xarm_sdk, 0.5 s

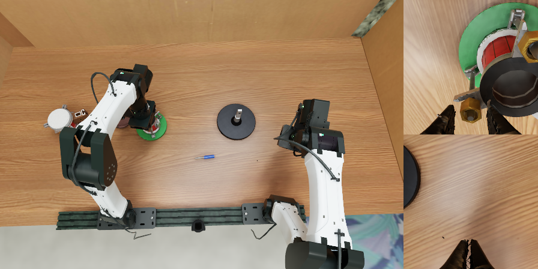R 223 -304 174, 31 -10 -95, -34 -94 -1, 0. L 317 175 102, -14 -1 -99, 97 -20 -13, 28. Camera 4 -19 907, 32 0 -95, -3 -100 -1
right.set_servo_cartesian([222.8, -304.2, 173.7, -179.7, -18.9, -19.8])
right.set_gripper_position(0)
left.set_servo_cartesian([317.0, 175.0, 102.4, -172.2, 2.0, 78.5])
left.set_gripper_position(248)

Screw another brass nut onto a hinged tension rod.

right.set_servo_cartesian([222.6, -304.0, 173.8, -179.7, -19.0, -19.9])
left.set_servo_cartesian([313.5, 174.4, 100.8, -171.9, 2.1, 78.9])
left.set_gripper_position(252)
